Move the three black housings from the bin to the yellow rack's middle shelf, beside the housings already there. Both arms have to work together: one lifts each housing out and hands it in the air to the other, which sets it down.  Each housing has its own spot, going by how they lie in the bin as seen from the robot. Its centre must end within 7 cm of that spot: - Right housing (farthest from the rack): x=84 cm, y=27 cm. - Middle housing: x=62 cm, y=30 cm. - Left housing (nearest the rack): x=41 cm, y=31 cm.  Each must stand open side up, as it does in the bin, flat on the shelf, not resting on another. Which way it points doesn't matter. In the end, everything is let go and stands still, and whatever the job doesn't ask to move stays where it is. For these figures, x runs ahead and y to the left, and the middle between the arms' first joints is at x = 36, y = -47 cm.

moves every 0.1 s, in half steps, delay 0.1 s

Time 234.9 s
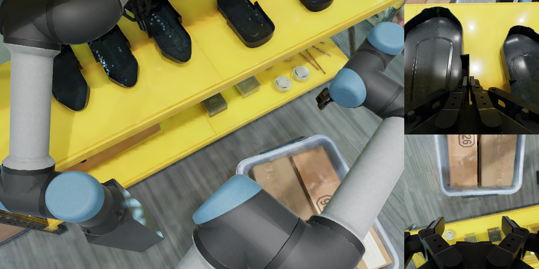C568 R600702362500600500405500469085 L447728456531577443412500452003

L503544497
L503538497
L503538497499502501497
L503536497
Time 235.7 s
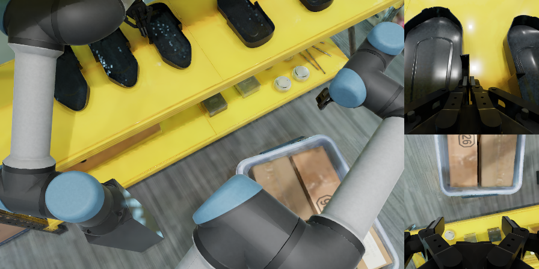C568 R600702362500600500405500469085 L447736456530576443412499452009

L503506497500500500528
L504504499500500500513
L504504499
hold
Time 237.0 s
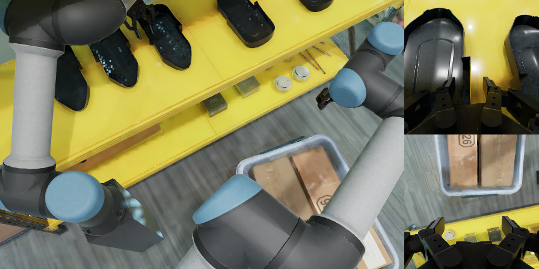C568 R600702362500600500405500469085 L447736456530576443412498452043

L490460516
L489460517
L487458518
L486454520
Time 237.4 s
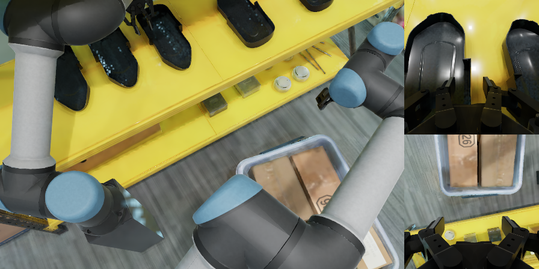C568 R600702362500600500405500469085 L447732458530576442412498452043

L484454521
L484452521
L484460518
L484460518500500500540
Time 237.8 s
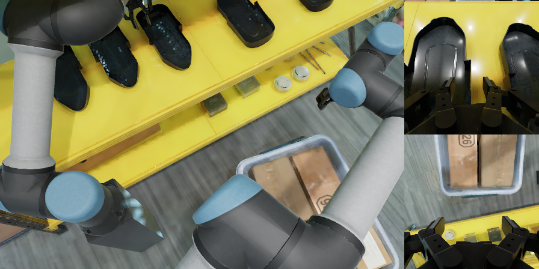C568 R600702362500600500405500469085 L446727460530576443412498452043

L484460518500500500540
L486458520500500500540
L487468516500500500540
L489476511500500500530
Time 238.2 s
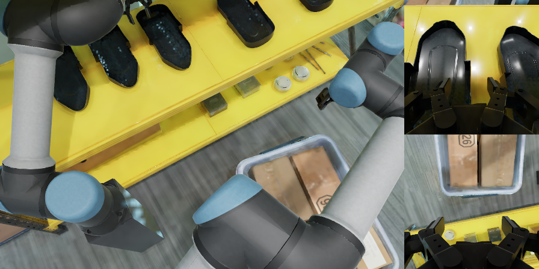C568 R600702362500600500405500469085 L445722462530576442412498452062

L490486507500500500515
L493492504
L493496504
L494498503
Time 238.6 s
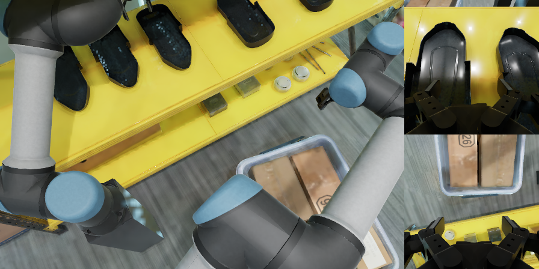C568 R600702362500600500405500469085 L444720463530576442412498452085

L494498503
L496498501
hold
hold
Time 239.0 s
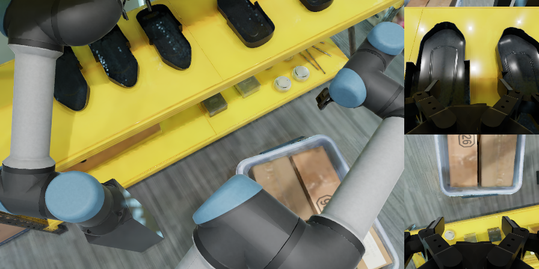C568 R600702362500600500405500469085 L444720463530576442412498452085

hold
hold
hold
hold
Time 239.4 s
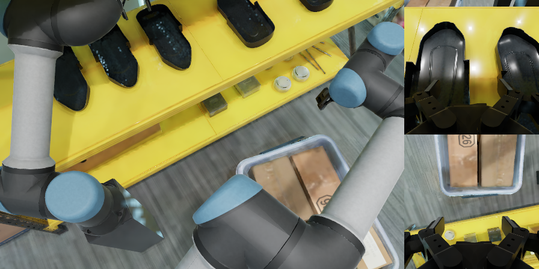C568 R600702362500600500405500469085 L443720463530576442412498452085

hold
hold
hold
hold
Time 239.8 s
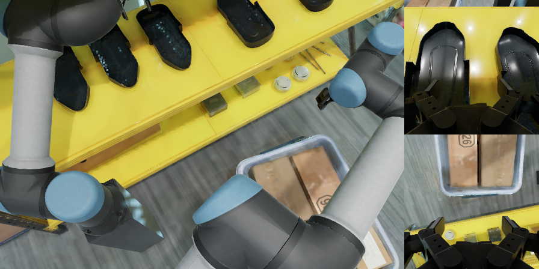C568 R600702362500600500405500469085 L443720463530576442412498452085

hold
hold
hold
hold
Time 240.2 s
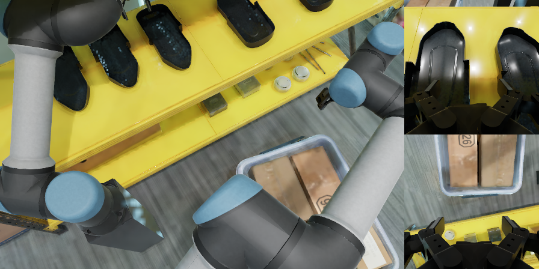C568 R600702362500600500405500469085 L443720463530576442412498452085

done
